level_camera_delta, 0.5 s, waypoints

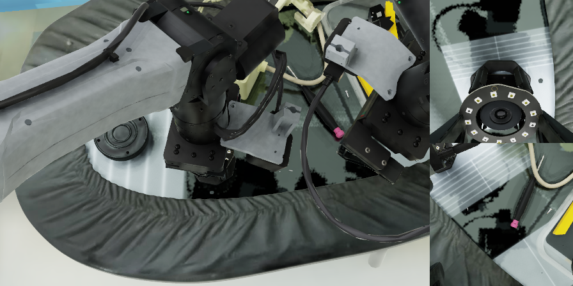R 128 573 256, -34 91 21, 53 0 85, 98. L -53 652 252, -1 100 0, -20 0 -98, 54. Camera 700, -6 93 37, 100 7 0

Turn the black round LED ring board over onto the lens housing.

R500500500500500500501 L500502500500500500523
